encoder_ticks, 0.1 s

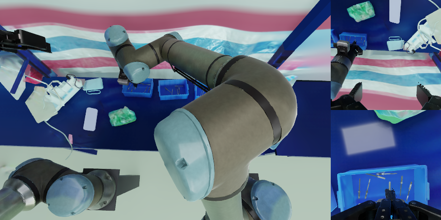R joints 123 -56 87 -121 -90 42, 485 176 53, 0 0 -100, 14 99 0, 1. L joints 73 -127 111 -103 -83 -16, 369 364 433, 49 0 -87, -2 100 -2, 88. Camera 74 -5 768, 36 4 -93, 3 -100 -3
3448,1405,3043,670,1020,2528,1,2877,599,3313,876,1109,1869,88

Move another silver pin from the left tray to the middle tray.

3448,1392,3034,691,1019,2527,0,2877,599,3313,876,1109,1869,88
